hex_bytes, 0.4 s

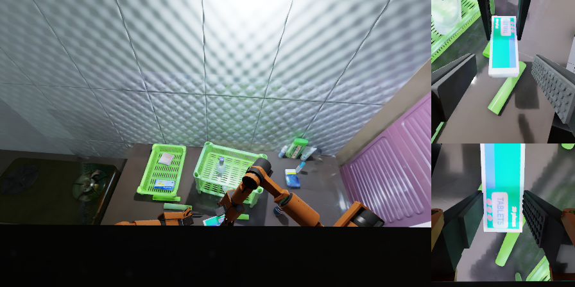R 25 821 200, -25 96 -9, -33 1 94, 38. L -48 785 174, 63 74 22, 32 0 -95, 56. Base. Camera 944, 0 81 59, 100 0 0

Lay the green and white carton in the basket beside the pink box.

8008008008008008008388098218D982D7777B33AA800800800
